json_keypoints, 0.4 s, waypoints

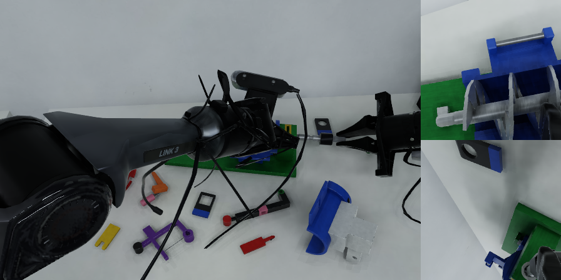R 437 -204 70, 45 66 -61, -86 14 -49, 11. L 444 -40 87, 69 -12 -72, -30 -95 -12, 3. Camera -12 20 547, 69 4 -72, 0 -100 -5
{"right": {"points": [382.9, -283.0, 142.8, 450.0, -206.4, 77.4, 423.6, -202.1, 62.5]}, "left": {"points": [361.5, -25.1, 173.2, 440.7, -50.9, 86.0, 447.5, -29.1, 88.8]}}

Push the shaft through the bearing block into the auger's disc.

{"right": {"points": [383.1, -277.9, 142.5, 445.9, -200.6, 74.8, 428.6, -197.8, 65.1]}, "left": {"points": [361.2, -25.3, 173.1, 438.3, -57.4, 85.1, 449.1, -23.6, 89.5]}}
